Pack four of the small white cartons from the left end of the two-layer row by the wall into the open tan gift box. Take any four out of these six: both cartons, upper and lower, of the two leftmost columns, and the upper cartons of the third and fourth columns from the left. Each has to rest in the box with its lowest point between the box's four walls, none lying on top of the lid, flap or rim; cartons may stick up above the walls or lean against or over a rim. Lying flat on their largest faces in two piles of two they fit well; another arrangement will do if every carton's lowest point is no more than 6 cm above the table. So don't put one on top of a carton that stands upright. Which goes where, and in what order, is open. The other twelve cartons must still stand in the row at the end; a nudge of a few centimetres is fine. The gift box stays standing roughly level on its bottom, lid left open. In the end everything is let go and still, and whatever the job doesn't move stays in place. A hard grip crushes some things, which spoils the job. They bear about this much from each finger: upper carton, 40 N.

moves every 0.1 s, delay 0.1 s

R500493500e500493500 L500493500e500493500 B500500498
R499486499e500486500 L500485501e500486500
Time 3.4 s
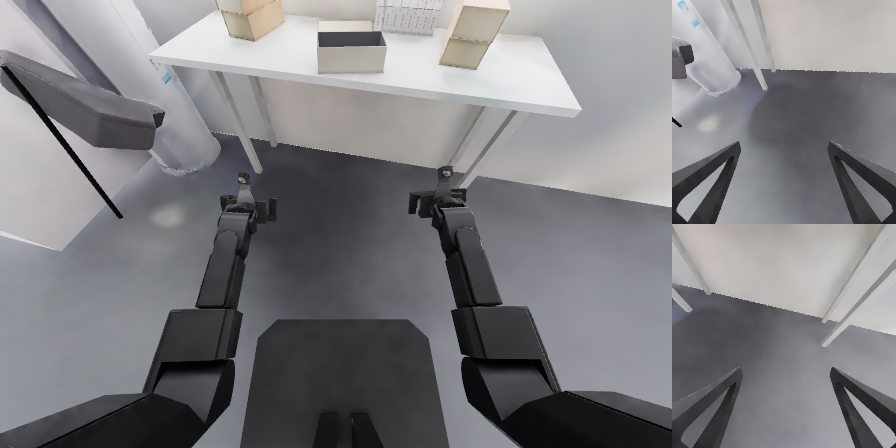C560 R570629351507552585599489498099e577608234 L437634350490556582599515502099e432608233

R499479499e500479500 L500479501e500479500
R499474500e500474500 L500473500e500474500
R500470499e500470500 L500470500e499469500
R500466499e500466500 L500465500e500465500
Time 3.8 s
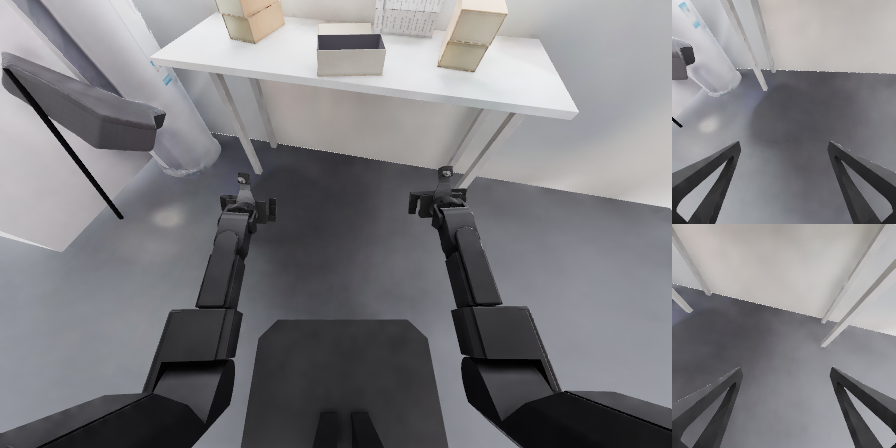C560 R570629351507552585599489498100e577608234 L437634350490556582599515502099e432608233

R500462500e499462500 L501462500e500462500
R500457501e499458500 L501457502e500458500
R500455501e499454499 L501456502e500454500
R500455502e499450499 L500456502e500450500
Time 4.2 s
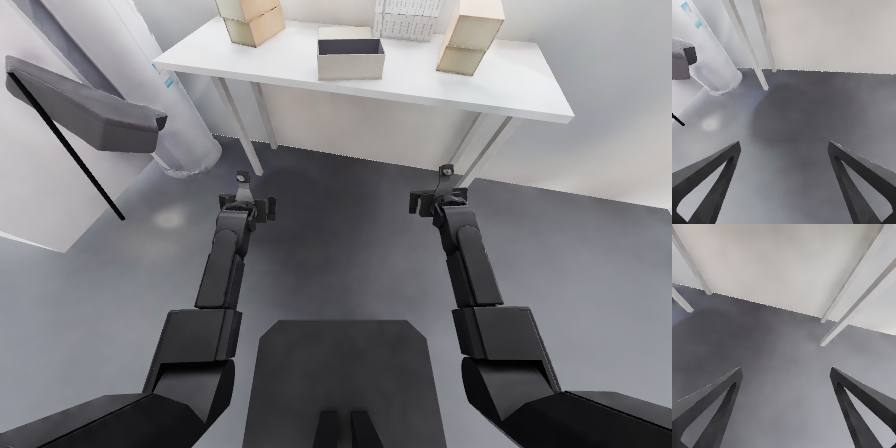C560 R570627351507554584599489498100e577608234 L437632349490557581599515502099e432608233

R499454502e498446499 L499456502e501446499
R498454502e497443499 L500457501e502442499
R498453503e496439499 L500456502e503439499
R498453503e494435499 L500456502e505435499
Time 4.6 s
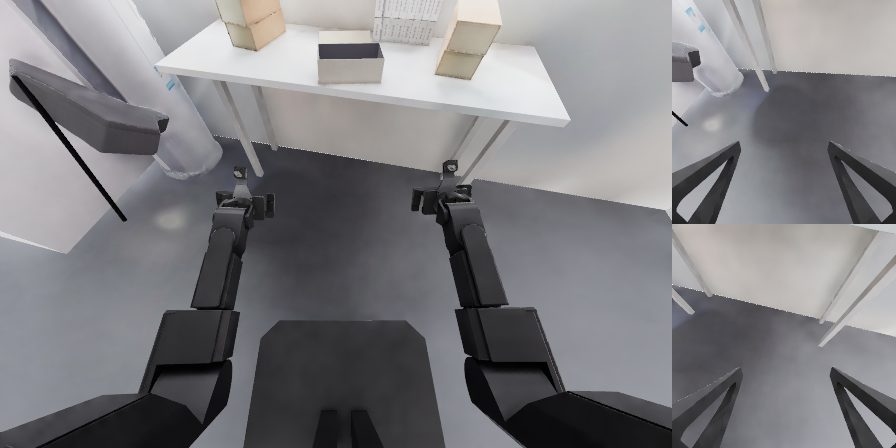C560 R571624350508554584599489498100e578608234 L437628349489558581599515502099e431608233

R498460504e493439499 L500463502e506438499
R498466504e492442498 L501469503e507442498
R498466503e492438498 L500467502e507438499
R499470502e492441498 L500471501e507441499
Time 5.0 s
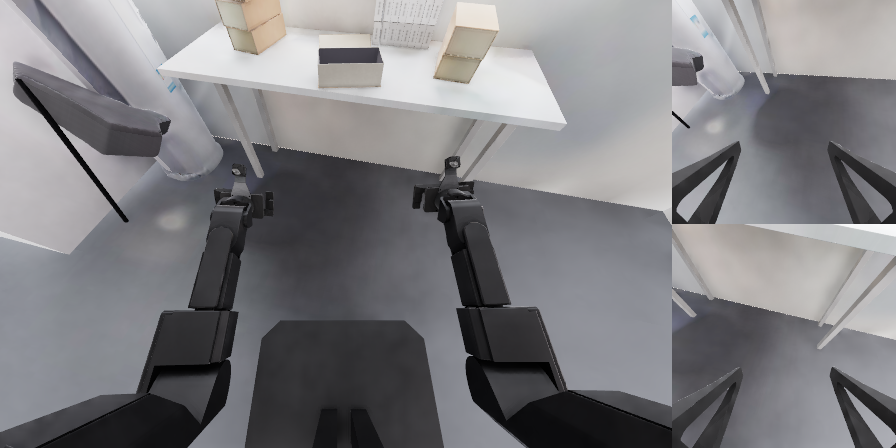C560 R571621351508553585599489498100e579607234 L437626349490557582599515502099e431608233

R498466502e492437498 L500467502e507437499
R499469502e492440498 L500470501e507440499
R498464503e492436498 L500465502e507436499
R499467502e492439498 L500469502e507439499
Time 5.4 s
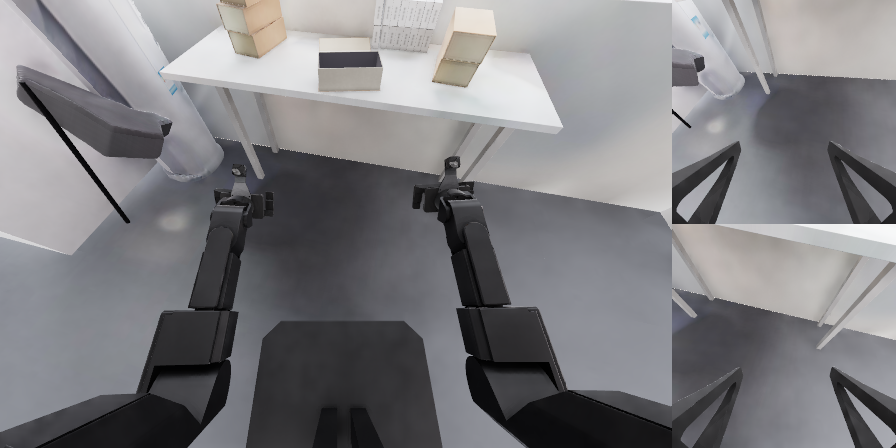C560 R571621351508553584599489498100e579607234 L437627349489557581599515502099e431608233

R499470503e492442498 L501471502e507442498
R499466503e492438498 L500468502e507438499
R499470502e492441498 L500471501e507441499
R499466502e492437498 L500467502e507437498
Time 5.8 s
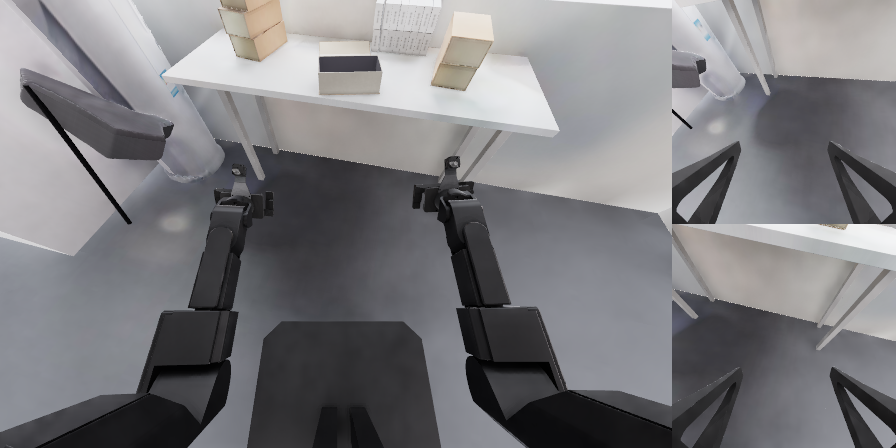C560 R571621351508553585599489498100e579607234 L437626349490557582599515502099e431608233

R499469502e492440497 L500470502e507440499
R499464502e492436498 L500466502e507436499
R499468502e492439498 L500469502e507439498
R499470503e492442498 L500472502e507442499
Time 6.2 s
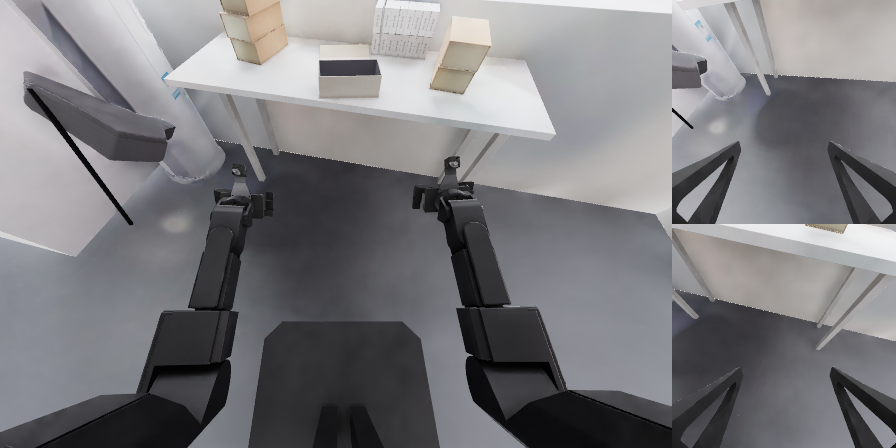C560 R571621351508553584599489498099e579607234 L437626349489557581599515502099e431608233

R499466502e492438498 L500468502e507438499
R499470502e492441498 L500471501e507441499
R499466502e492437498 L500467502e507437499
R499469502e492440498 L500470502e507440499
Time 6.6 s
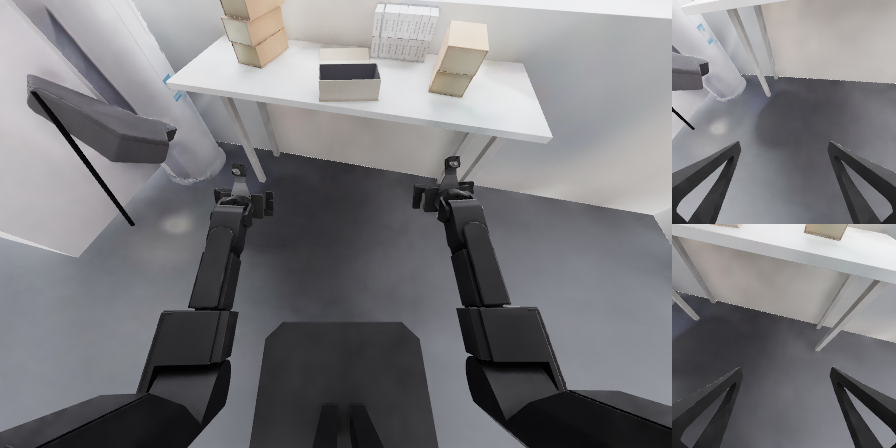C560 R571621351508553584599489498099e579607234 L437626349490557581599515502099e431608233

R499465502e492436497 L500466502e507436499
R499468502e492439498 L500469502e507439498
R499470503e492442498 L500472502e507442499
R499466503e492438498 L500468502e507438498
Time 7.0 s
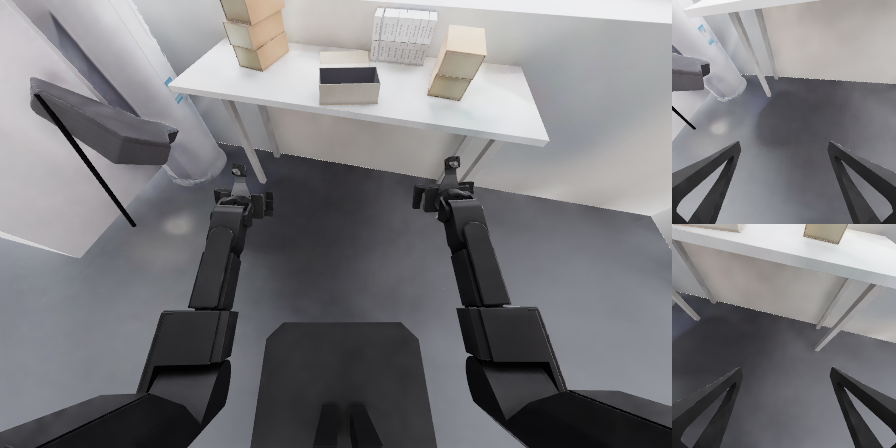C560 R571621351508553584599489498099e579607234 L437626349490557582599515502099e430608233

R499470502e492441498 L500471501e507441499
R499466502e492437498 L500467502e507437499
R499469502e492440497 L500470502e507440499
R499465502e492436498 L500466502e507436499
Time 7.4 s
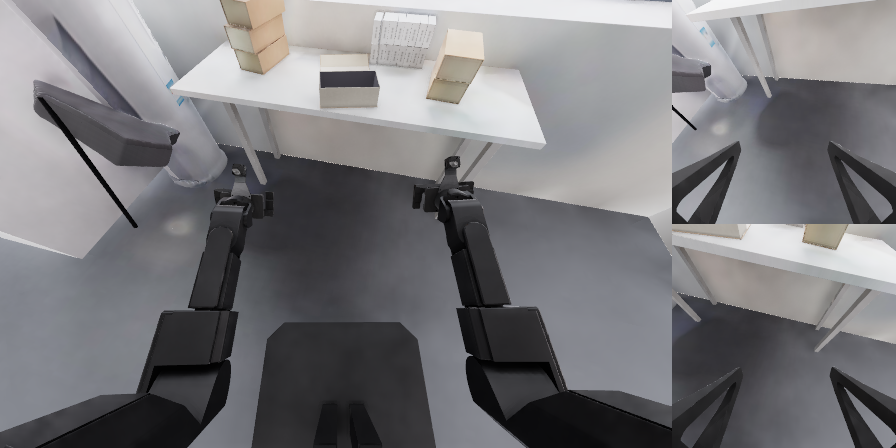C560 R571621351508553584599489498099e579607234 L437626349490557581599515502099e430608233

R499468502e492439498 L500469502e507439499
R499470503e492442498 L500471502e507442499
R499467502e492438498 L500468502e507438498
R499470502e492441498 L500471501e507441499
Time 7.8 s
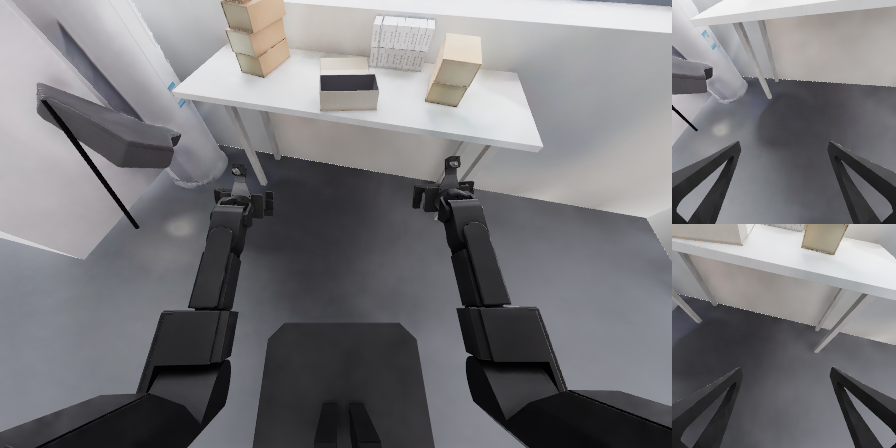C560 R571621351508553585599489498099e579607234 L437626349490557582599515502099e430608233

R499466502e492437498 L500467502e507437499
R499469502e492440498 L500470502e507440499
R499465502e492436498 L500466502e507436498
R499468502e492439498 L500469502e507439499
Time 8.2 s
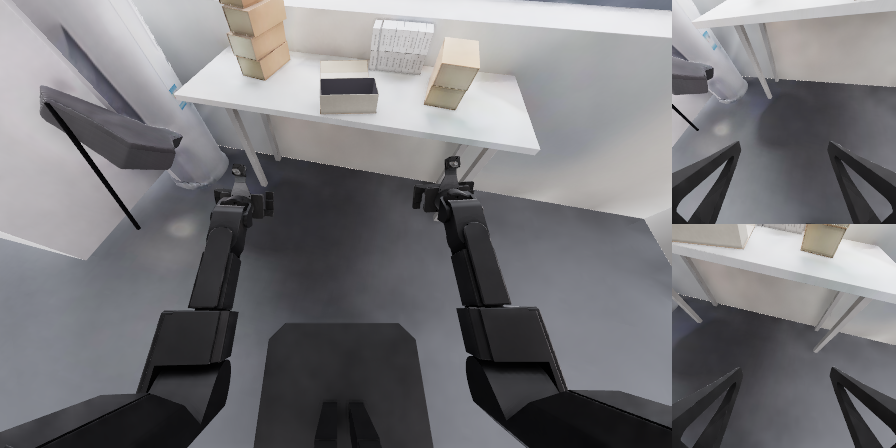C560 R571621351508553584599489498099e579607234 L437626349490557581599515502099e430608233

R498470503e492442498 L500471502e507442499
R498467502e492438498 L500468502e507438499
R499470502e492441498 L500471501e507441499
R499466502e492437498 L500467502e507437499
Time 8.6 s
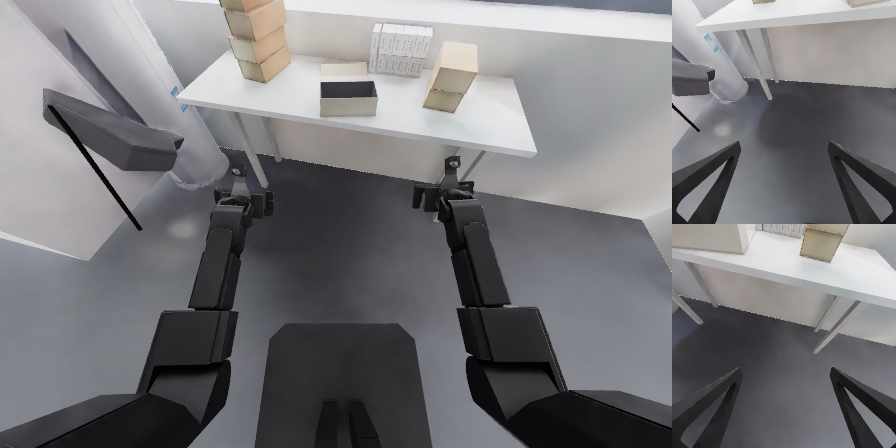C560 R571621351508553585599489498099e579607234 L437626349490557582599515502099e430608233

R499469502e492440498 L500470502e507440499
R499465502e492436498 L500466502e507436499
R499468502e492439497 L500469502e507439499
R498470503e492442498 L500472502e507442499
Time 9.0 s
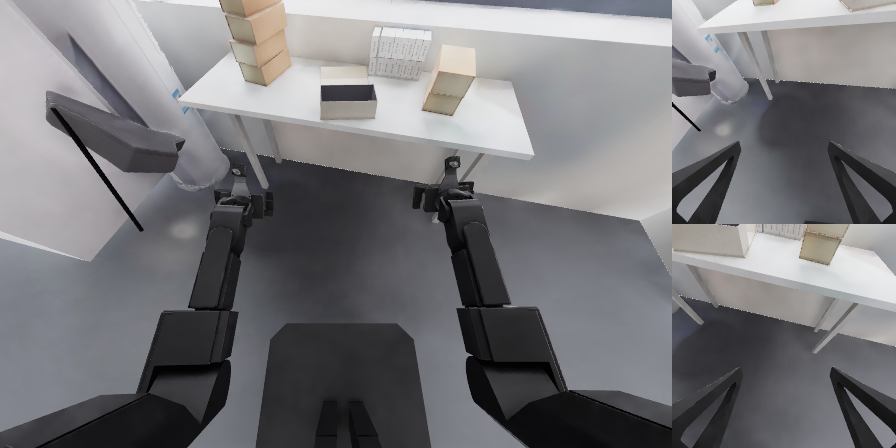C560 R571621351508553584599489498099e579607234 L437626349490557581599515502099e430608233

R499466502e492438498 L500468502e507438499
R499470502e492441498 L500471501e507441499
R499466502e491437498 L500467502e507437499
R499469502e492440498 L500470502e507440499
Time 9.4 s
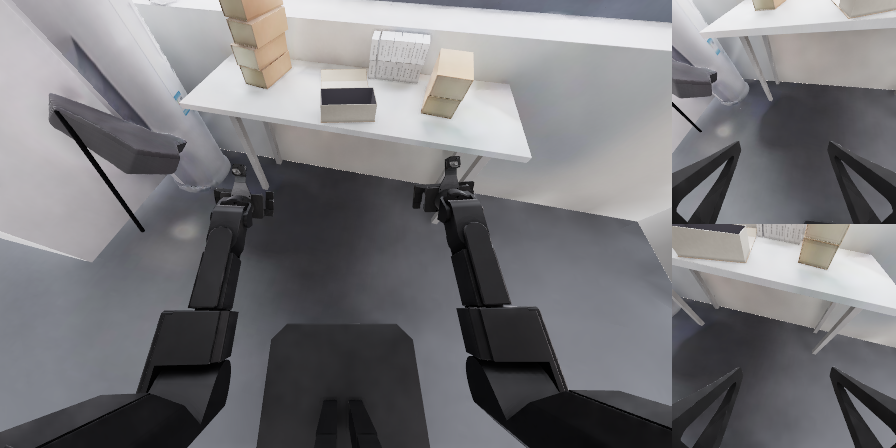C560 R571621351508553585599489498099e579607234 L437626349490557581599515502099e430608233

R499465502e492436498 L500466502e507436499
R499468502e491439498 L500469502e507439499
R498470503e491442498 L500472502e507442499
R499467502e491438498 L500468502e507438499
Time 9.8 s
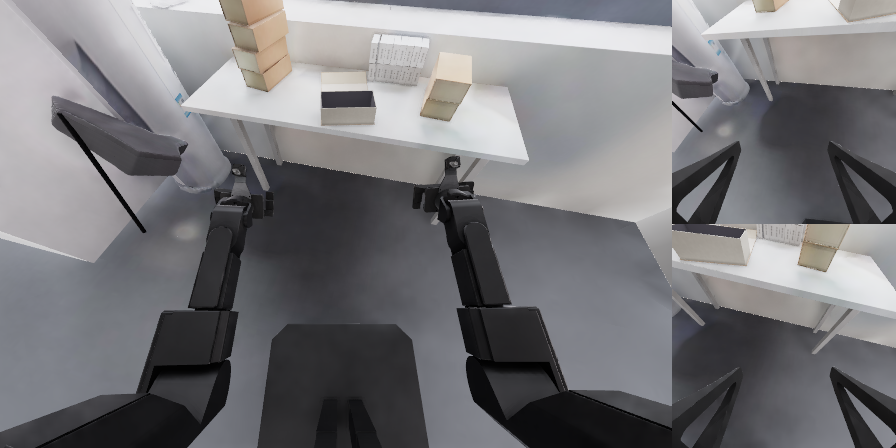C560 R571621351508553584599489498099e579607234 L437626349490557582599515502099e430608233

R499470502e491441497 L500471501e507441499
R499466502e491437498 L500467502e507437499
R499469502e492440498 L500470502e507440499
R499464502e491436498 L500466502e507436498
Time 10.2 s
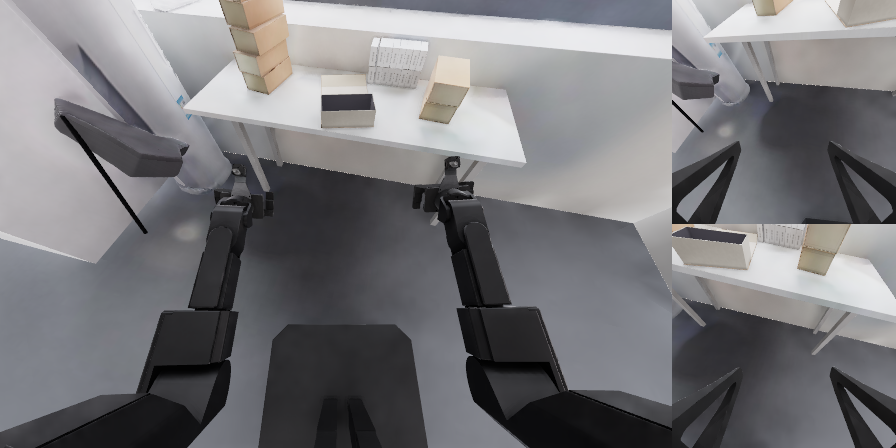C560 R571621351508553584599489498099e579607234 L437626349490557581599515502099e430608233

R499468502e491439498 L500469502e507439498
R499470503e491442498 L500472502e507442499
R499467502e491438498 L500468502e507438499
R499470502e492441498 L500471501e507441499
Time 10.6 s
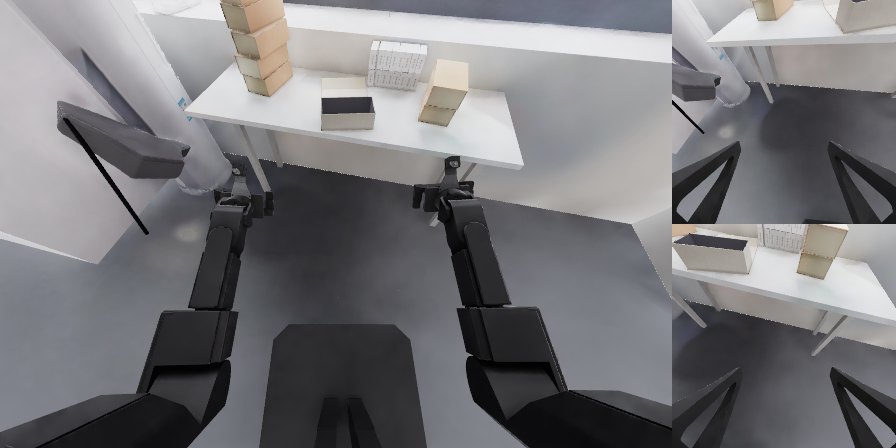C560 R571621351508553585599489498099e579607234 L437626349490557582599515502099e430608233

R499466502e491437498 L500467502e507437498
R499469502e491440498 L500470501e507440498
R499465502e491436497 L500466502e507436499
R499468502e491439497 L500469502e507439499
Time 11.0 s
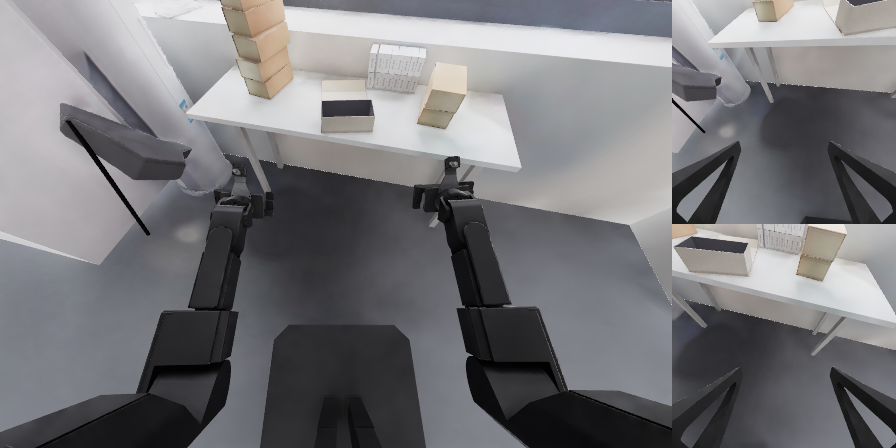C560 R571621351508553584599489498099e579607234 L437626349490557581599515502099e430608233

R499470503e491442498 L500472502e507442499
R499467502e492438498 L500468502e507438499
R499470502e491441498 L500471501e507441498
R499467502e491438498 L500468502e507438499
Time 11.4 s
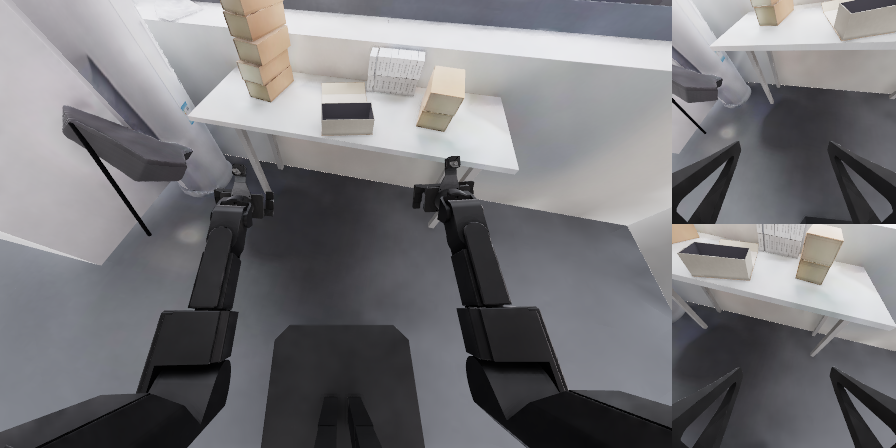C560 R571621351508553585599489498099e579607234 L437626349490557582599515502099e430608233

R499470502e491441498 L500471502e507441498
R499473502e491444498 L500474502e507444499
R499476502e491447498 L500477502e507447499
R499480501e492450498 L500481501e507450498
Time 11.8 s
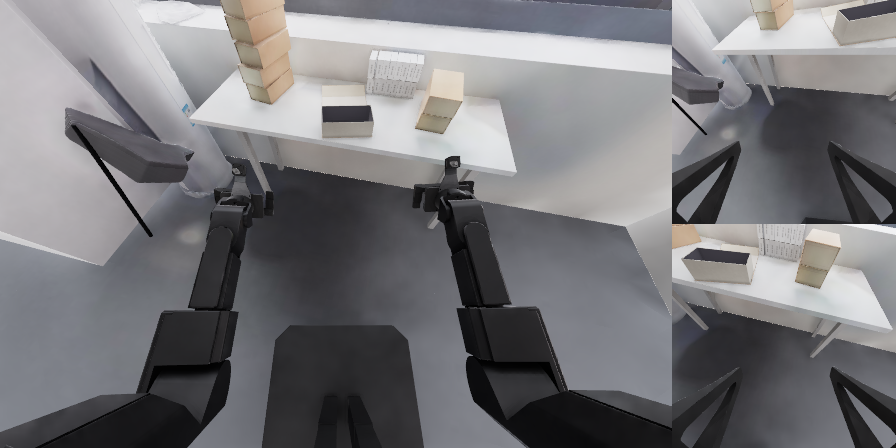C560 R571621351507552585599489498099e579607234 L437626350490556582599515502099e430608233

R499483500e492453498 L500483500e507453499
R499485500e492456498 L500483500e506456499
R498484500e492459498 L500483500e506458499
R498484500e493462498 L500484500e506461499
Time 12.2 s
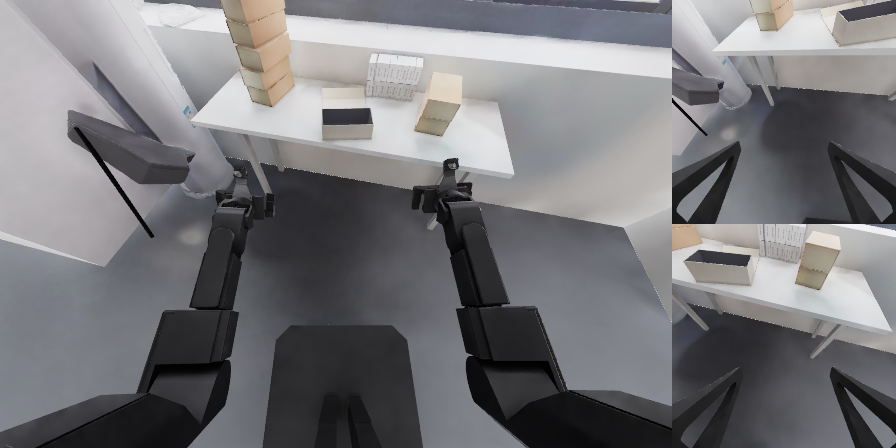C560 R570623351507552585599489498099e579607234 L437629350490556582599515502099e431608233

R499483500e494465498 L501484500e506464499
R501484499e495467498 L501484499e506467499
R501484499e496470498 L503484499e506470499
R501484499e497473498 L503483500e505473499
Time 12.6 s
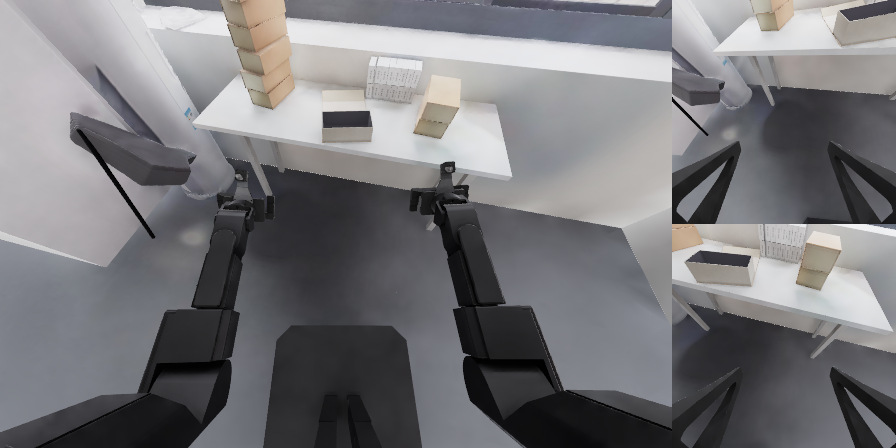C560 R570626352507552585599489498099e578608234 L436631350490556582599516502099e431608233

R500484499e498475499 L501483500e503475500
R500485499e499478499 L500483500e502478500
R500485499e499481499 L500484500e501481500
R499487499e499484499 L500486500e501484500
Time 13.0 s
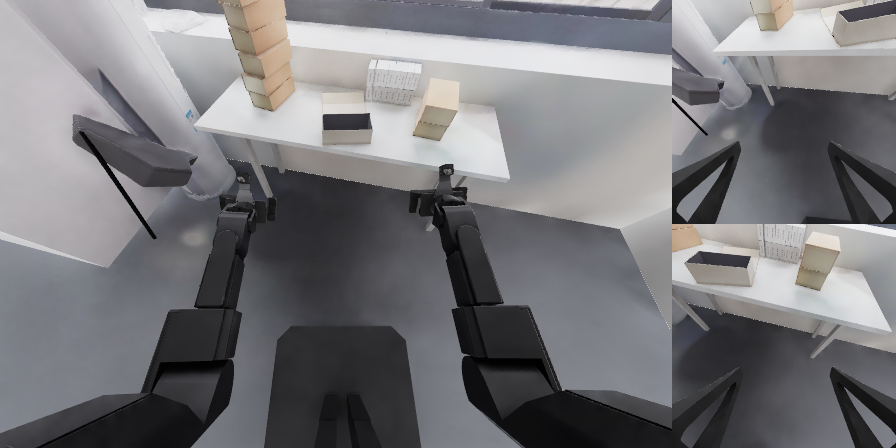C560 R570628352507552585599489498099e577608234 L437633350490556582599515502099e432608233

R500490499e499487499 L500489500e501487500
R500493499e499490499 L500492500e501490500
R500496499 L501495500
R500498500 L501497501
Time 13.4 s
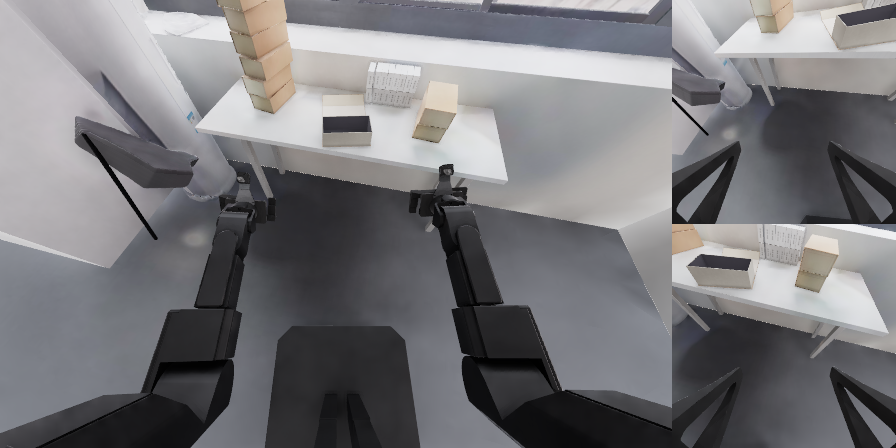C560 R570628352507552585599489498099e577608234 L437633350490557582599515502099e432608233

L501498501
L501498501
L501498500
L501498500
L501498501
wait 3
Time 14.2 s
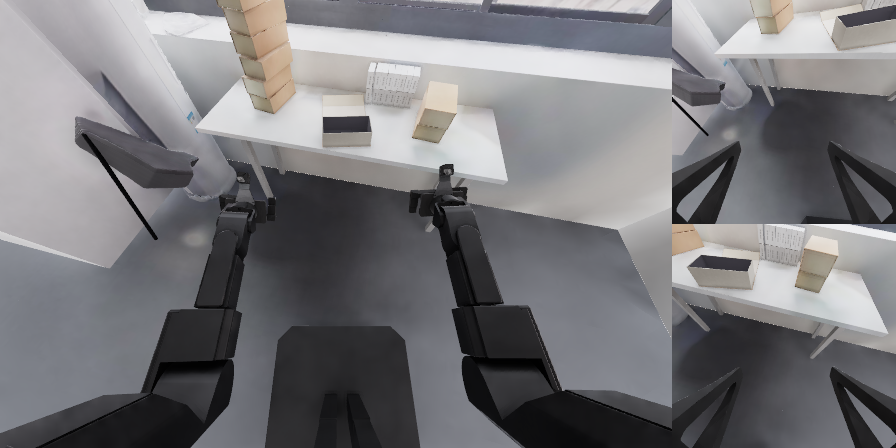C560 R570628352507552585599489498099e577608234 L437633350490556582599515502099e432608233

R498497500499500500460 L501498492
R496495501497500501460 L500498484
R493489504496500502460 L500497472
R491481507497500502462 L499498464
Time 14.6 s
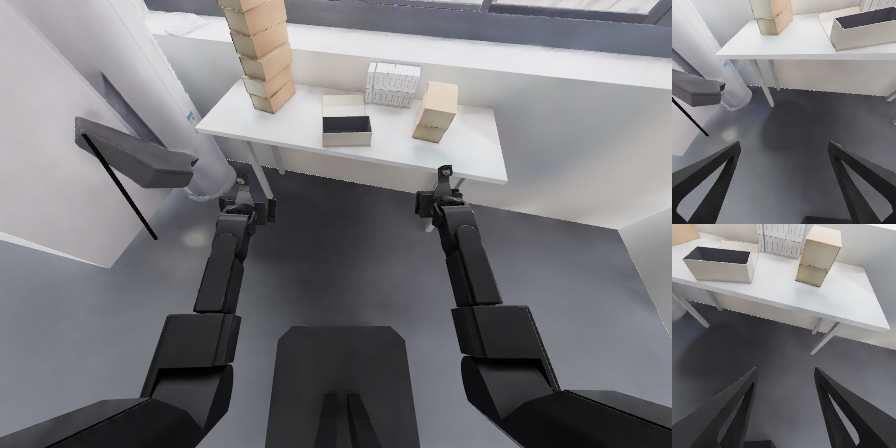C560 R570630350507557582599490498056e577608235 L437633347490556582599515501099e432608229

R488470514498500502478 L498495455
R486465516497499503493 L498492450
R485465516496499503500 L497491445
R484466514496499503500 L497490444
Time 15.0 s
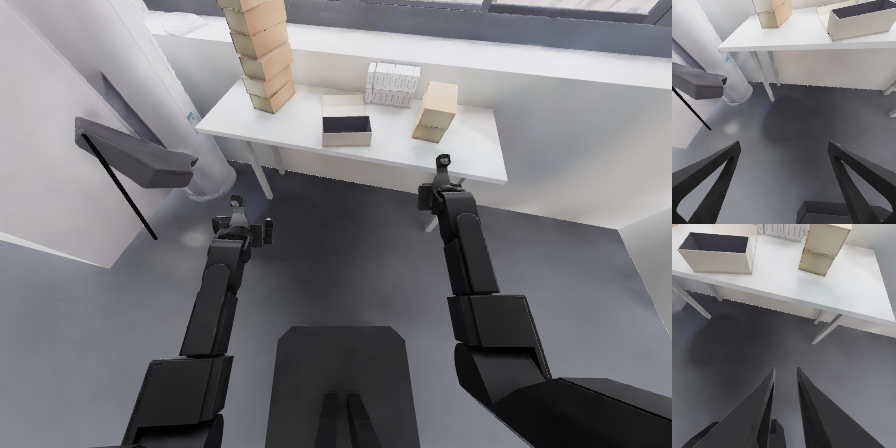C560 R568625352507567574600492498024e575607240 L437633329490557582599515501099e432607212

R481467514496499504500 L497488445
R481467514496499504500 L498489445
R482467514496499504500 L498489447
R483468514496499504500 L498490447
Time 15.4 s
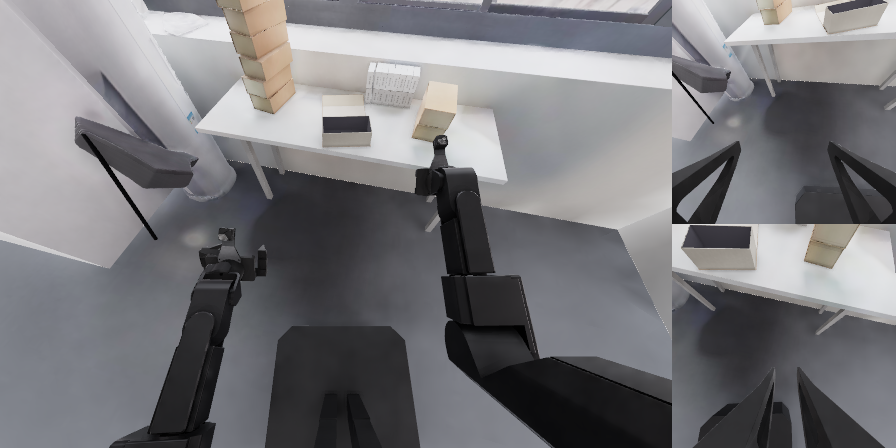C560 R563618355505575565600495498024e572606249 L437631307490556582599516501099e432601191

R484471513497499503500 L498491454
R485474512498499503500 L498492460
R488480509498498502500 L499492472
R491484507499498501500 L499494477
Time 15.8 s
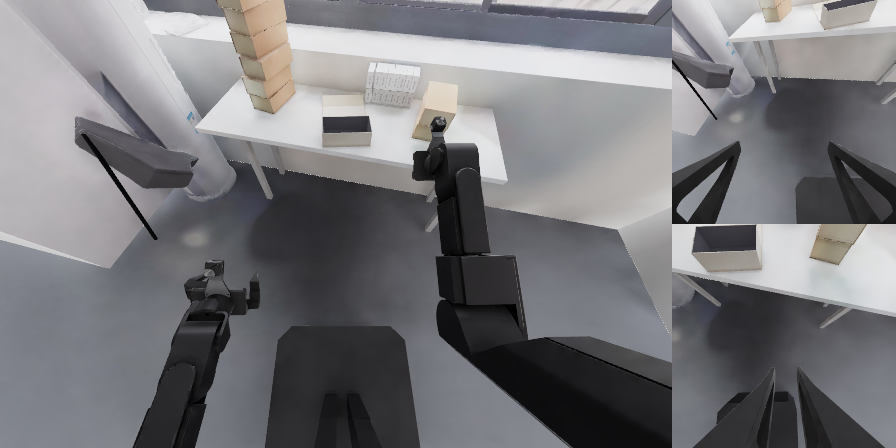C560 R559611358502580559600499498024e570604257 L437629289490556582599516501099e432592174

R493488506 L500495489
R494492505 L499496495
R494493504 L499496500
R495493504 L499496500
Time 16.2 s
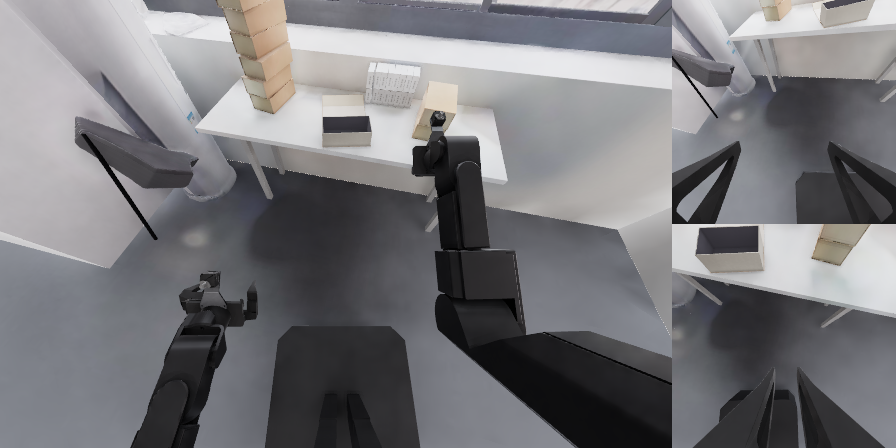C560 R558609358502581559600499498024e569603259 L437629285490556582599516501099e432589170

R495493504 L500496500
R495493504 L500496500
R496495503 L499497499
R498497501
hold
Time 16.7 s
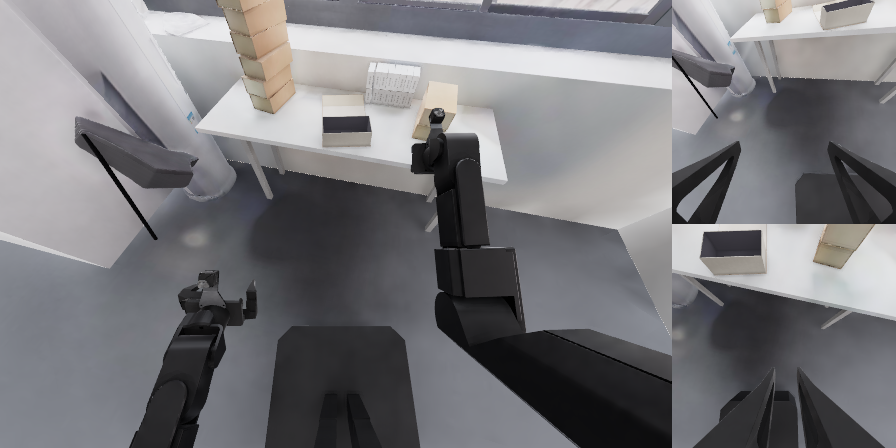C560 R557608359501581559600500499024e569603260 L436628285490556582599516501099e432589170

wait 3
B505502499
B509503498
B514504498
B518506498
B520506497
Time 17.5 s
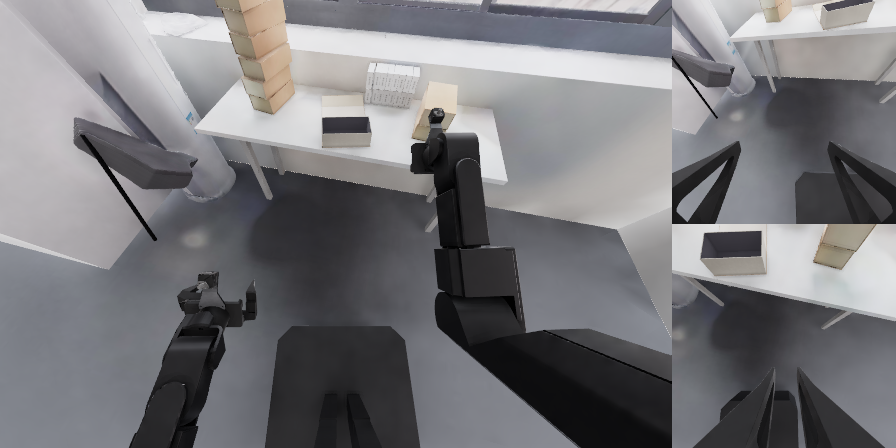C560 R557607359501581559600500499024e569603260 L436628285490556582599516501099e432589169

B520507497
B520507497
B520507497
B520507497
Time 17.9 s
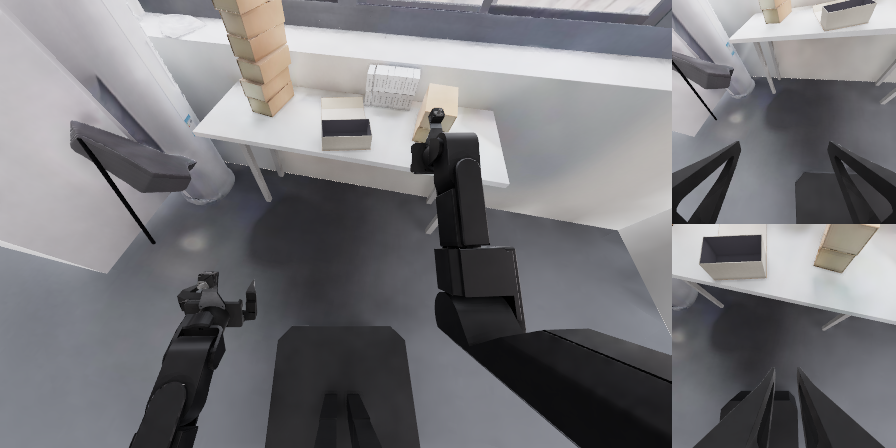C560 R557607359501581559600500499024e569603260 L436628285490556582599516501099e432589169

B520507497
B520507497
B520507497
B520507497
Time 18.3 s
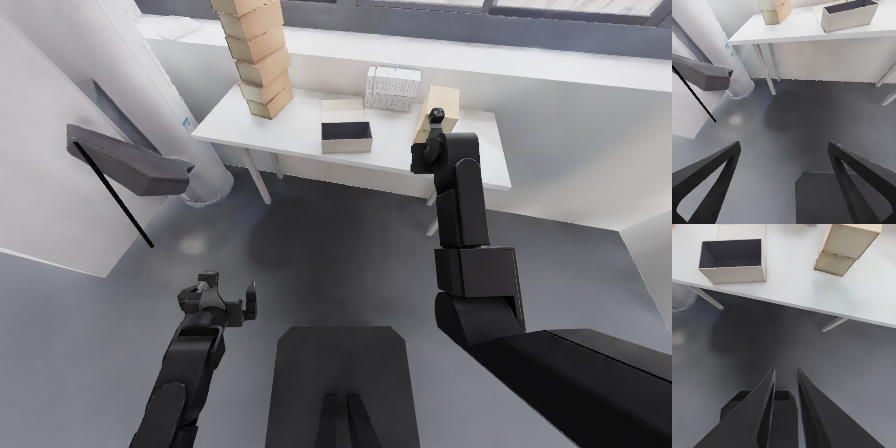C560 R557607359501581559600500499024e569603260 L436628285490556582599516501099e432589169

B520507497
B520507497
B520507497
B520507497
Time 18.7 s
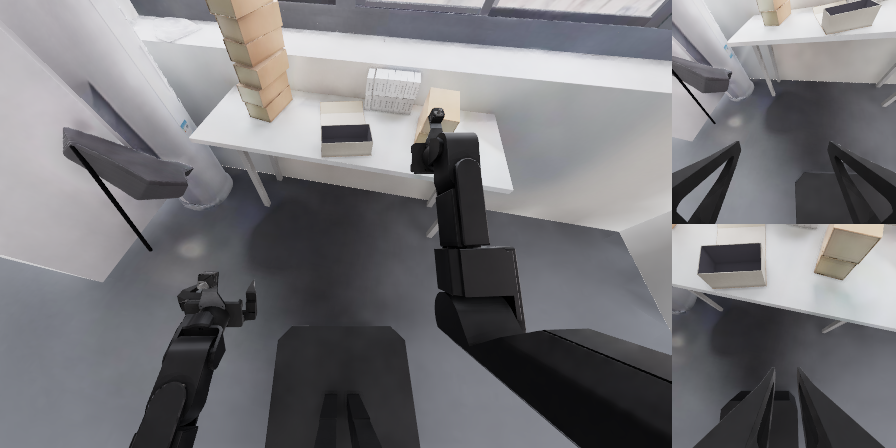C560 R557607359501581559600500499024e569603260 L436628285490556582599516501099e432589169

B520507498
B520506497
B520506497
B520506497
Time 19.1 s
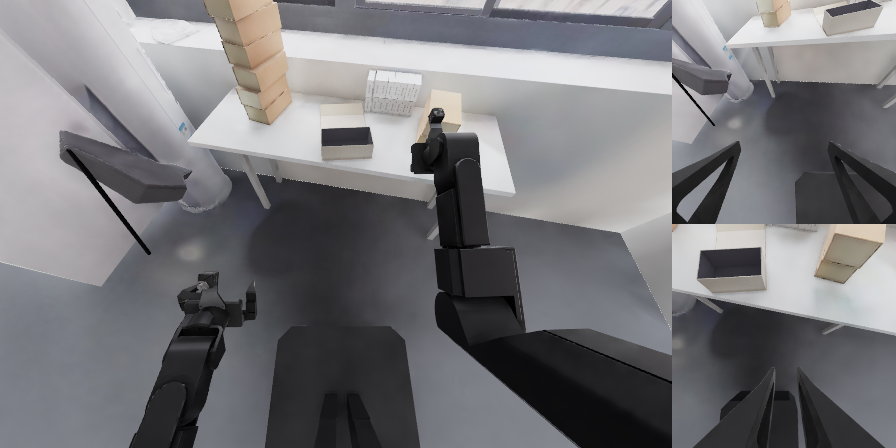C560 R557607359501581559600500499024e569603260 L436628285490556582599516501099e432589169

B520507497
B520507497
B520507497
B520507497
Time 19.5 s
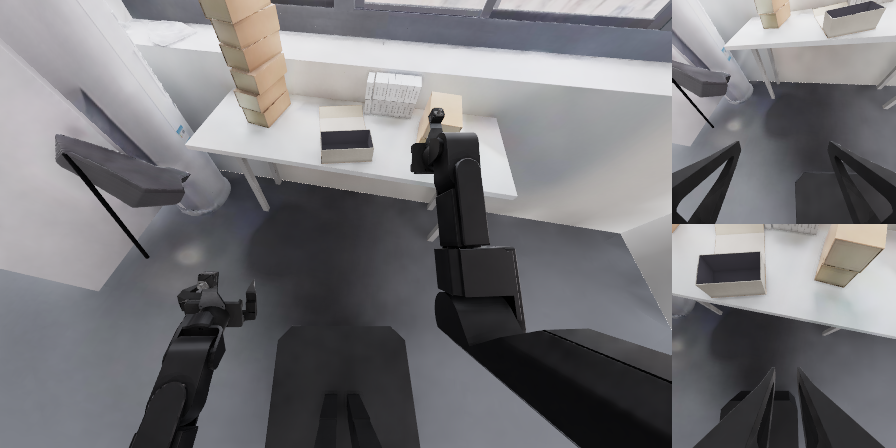C560 R557607359501581559600500499024e569603260 L436628285490556582599516501099e432589169

B519507497
B519507497
B519507498
B520507498
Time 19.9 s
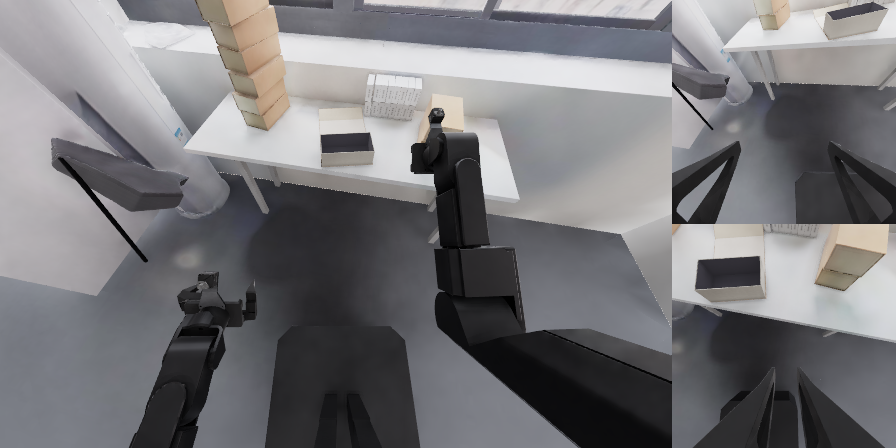C560 R557607359501581559600500499024e569603260 L436628285490556582599516501099e432589169

B520507497
B520507497
B520507497
B520507497
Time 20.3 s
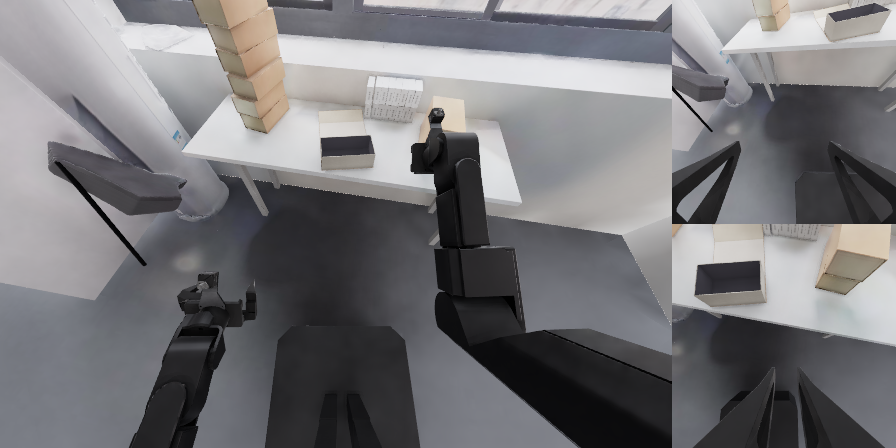C560 R557607359501581559600500499024e569603260 L436628285490556582599516501099e432589169

B520507497
B520507497
B520507497
B520507497
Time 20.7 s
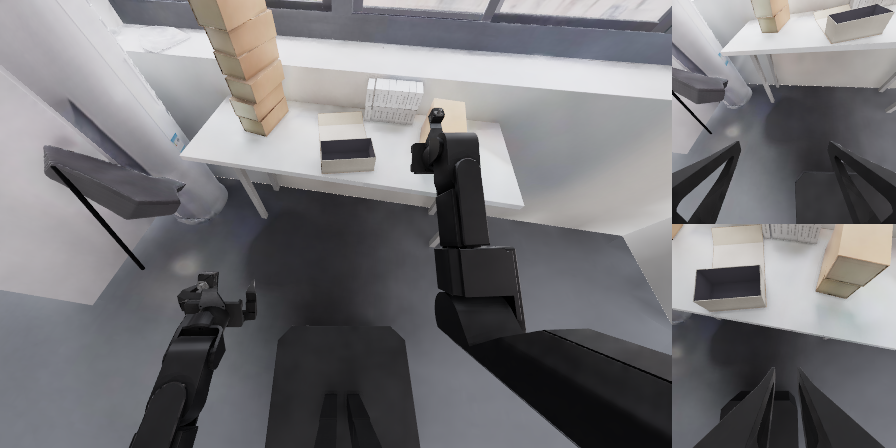C560 R557607359501581559600500499024e569603260 L436628285490556582599516501099e432589169

B520507497
B520507497
B520507497
B520507497
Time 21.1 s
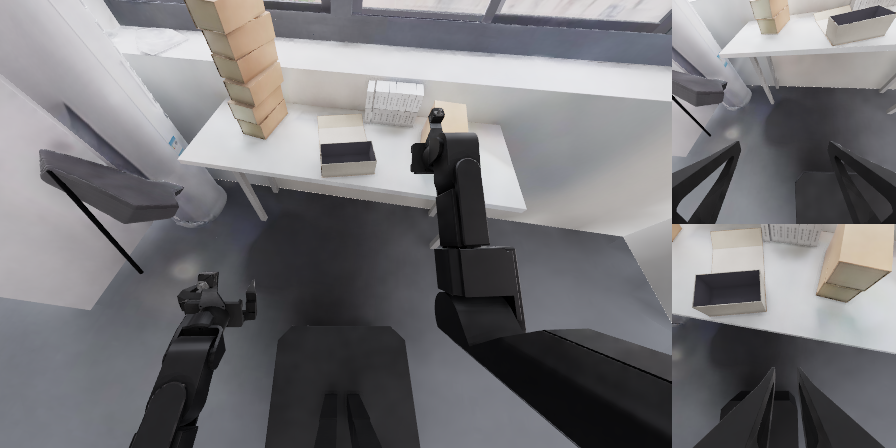C560 R557607359501581559600500499024e569603260 L436628285490556582599516501099e432589169

B520507497
B520506497
B520506497
B520507497
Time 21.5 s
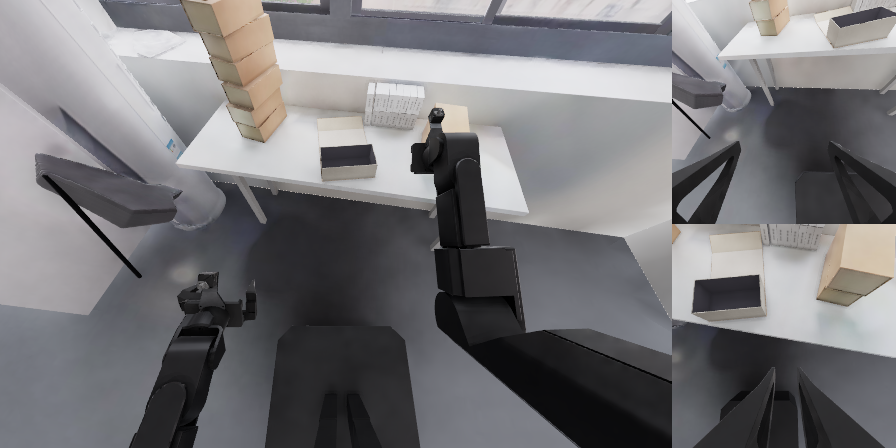C560 R557607359501581559600500499024e569603260 L436628285490556582599516501099e432589169

B520507498
B520507498
B520507497
B520507497
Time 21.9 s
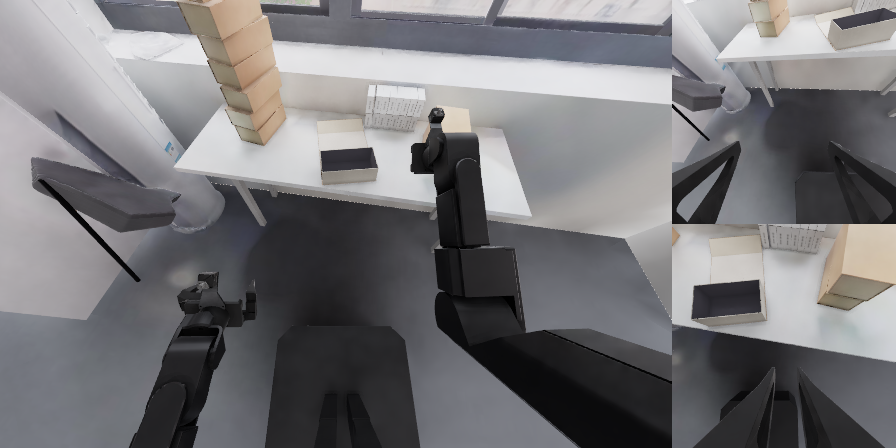C560 R557607359501581559600500499024e569603260 L436628285490556582599516501099e432589169

B520507497
B520507497
B519507497
B519507497
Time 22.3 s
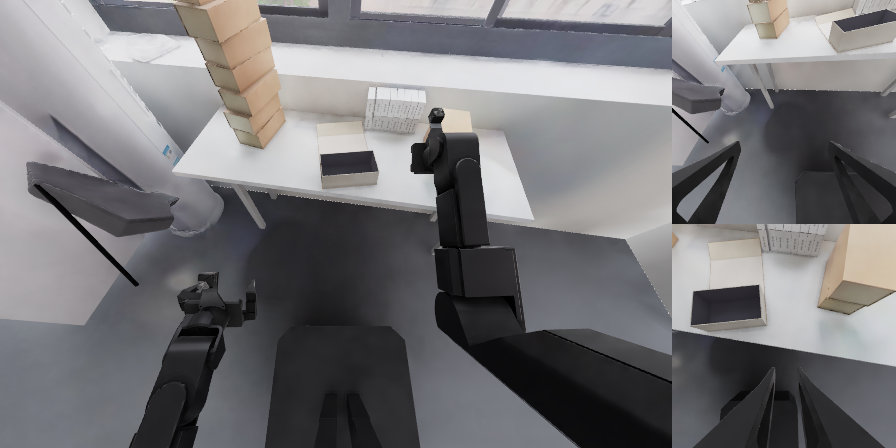C560 R557607359501581559600500499024e569603260 L436628285490556582599516501099e432589169

B519507497
B520507497
B520507497
B520507497
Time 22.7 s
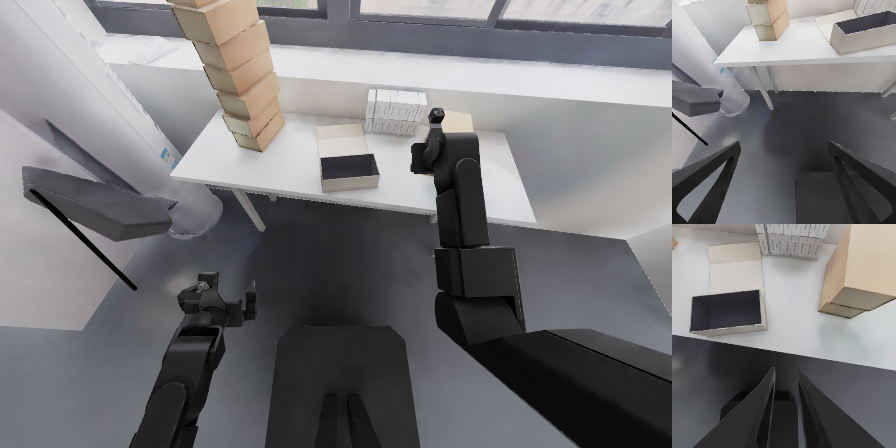C560 R557607359501581559600500499024e569603260 L436628285490556582599516501099e432589169

B520507497
B520507497
B520507497
B520507497
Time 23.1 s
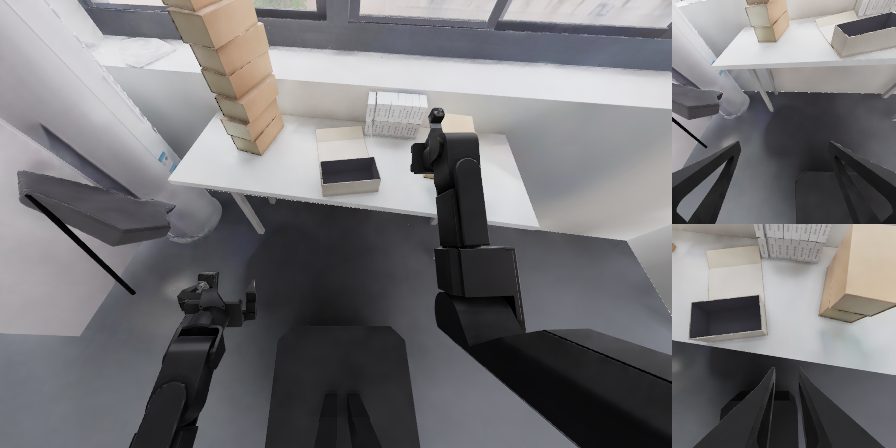C560 R557607359501581559600500499024e569603260 L436628285490556582599516501099e432589169

B520507497
B520507497
B520507497
B520507497
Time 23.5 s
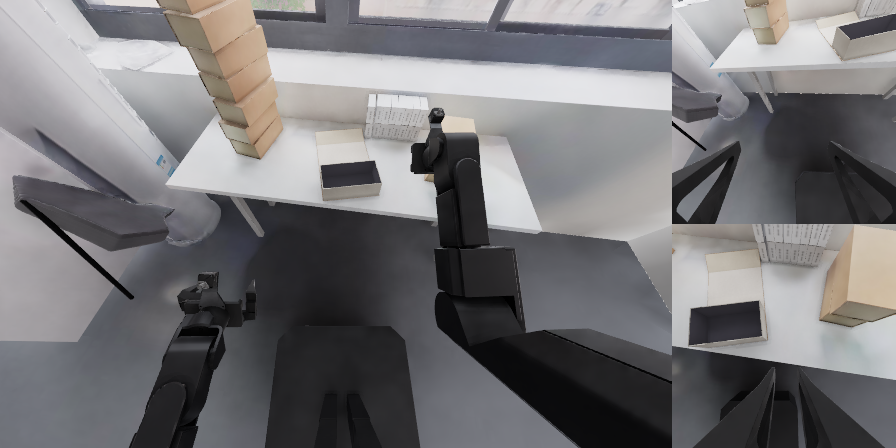C560 R557607359501581559600500499024e569603260 L436628285490556582599516501099e432589169

B520507497
B519506498
B519506497
B519507497
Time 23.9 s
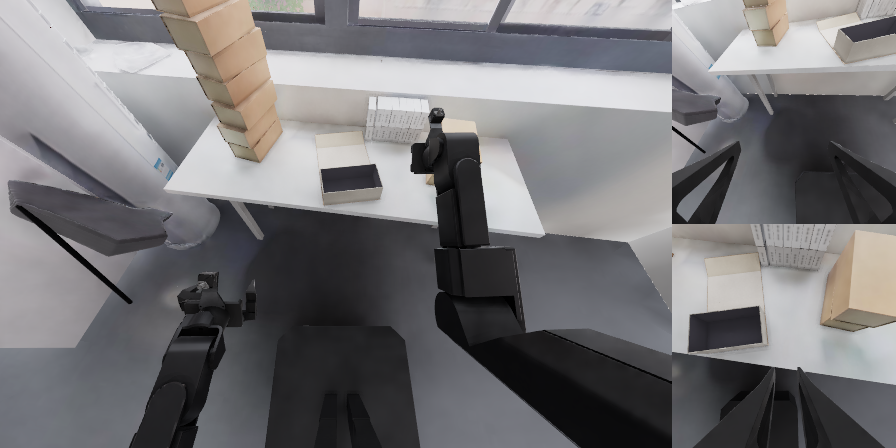C560 R557607359501581559600500499024e569603260 L436628285490556582599516501099e432589169

B520507497
B520507497
B520507497
B520507497
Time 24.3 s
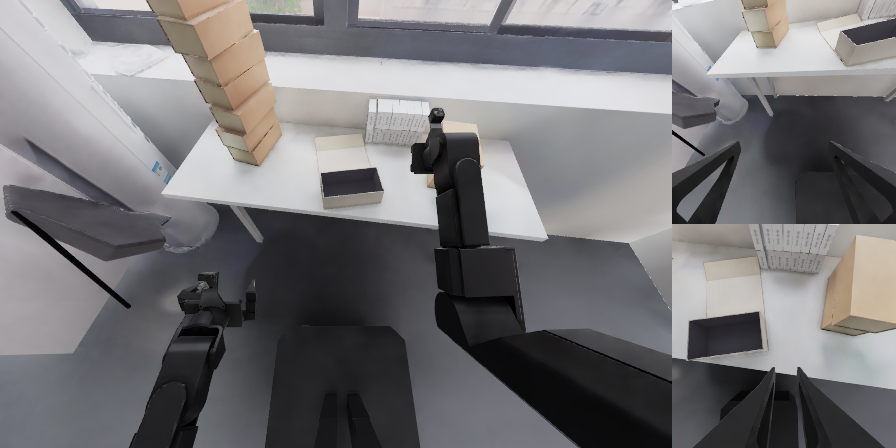C560 R557607359501581559600500499024e569603260 L436628285490556582599516501099e432589169

B520507497
B520507497
B520507497
B520507497
